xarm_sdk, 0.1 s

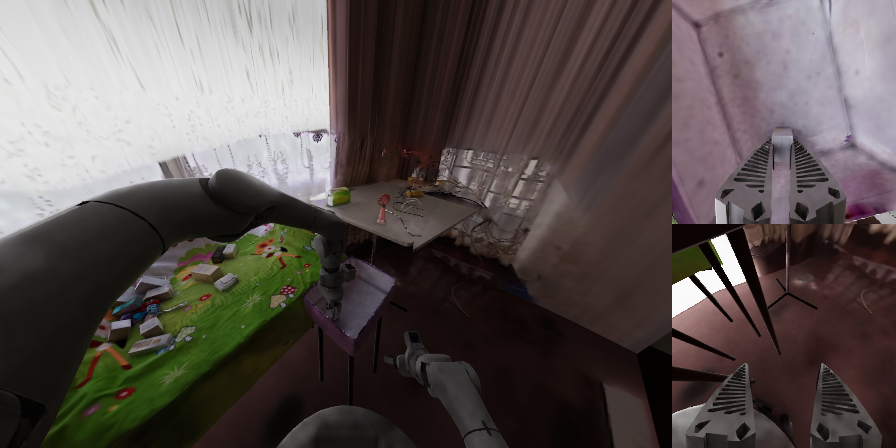R 431 -226 -257, 50 1 -87, 0 -100 -1, 119. L 505 48 -68, 0 1 -100, -83 -56 -1, 29. Base. Camera 41 25 598, 87 1 -50, 0 -100 -1
right.set_servo_cartesian([430.9, -226.5, -257.0, -179.5, -29.9, -0.4])
right.set_gripper_position(844)
left.set_servo_cartesian([504.6, 47.6, -68.3, -179.6, 0.3, -55.7])
left.set_gripper_position(208)
base.move(0.0, 0.0, 0.0)

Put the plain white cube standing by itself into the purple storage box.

right.set_servo_cartesian([431.0, -226.5, -256.8, -179.5, -29.9, -0.4])
left.set_servo_cartesian([504.6, 46.3, -68.4, -179.7, 0.2, -55.7])
left.set_gripper_position(207)
base.move(-0.1, 0.0, 0.0)
